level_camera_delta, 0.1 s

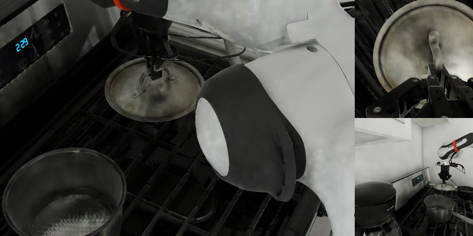R -43 631 801, -1 100 2, 52 2 -86, 10. Camera 801, 0 68 73, 100 0 0

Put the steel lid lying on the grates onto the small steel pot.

R501477490498501499490
